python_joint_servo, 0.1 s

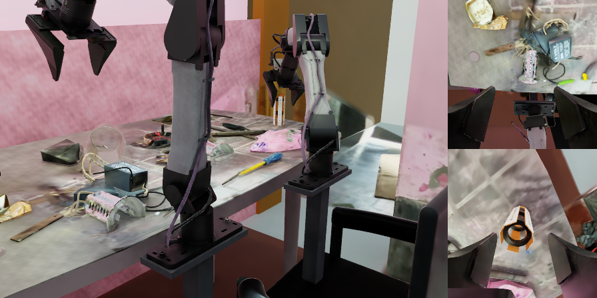R joints -48 131 116 -45 -9 -14, 375 -617 88, 46 -27 -85, -52 -85 -1, 77. L joints 12 85 110 -86 5 10, 274 281 309, 49 2 -87, 1 -100 -2, 87. Camera -558 813 443, 62 -73 -30, -76 -65 0
right.servo_j([-0.838, 2.279, 2.025, -0.780, -0.160, -0.242])
right.gripper.move(0.077)
left.servo_j([0.208, 1.479, 1.921, -1.509, 0.079, 0.182])
left.gripper.move(0.087)

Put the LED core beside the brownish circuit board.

right.servo_j([-0.826, 2.308, 2.043, -0.760, -0.156, -0.234])
